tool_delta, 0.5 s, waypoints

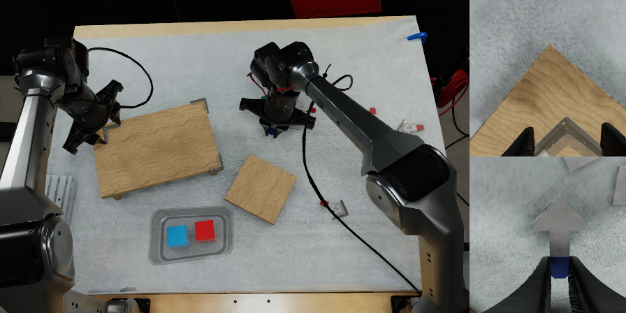R 65 799 365, -9 99 -14, 96 5 -28, 12. L -273 723 337, 5 100 5, 51 -7 86, 44. Camera 837, -2 93 36, 100 2 0

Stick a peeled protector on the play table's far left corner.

R502506512496500500488 L505491502506502497456
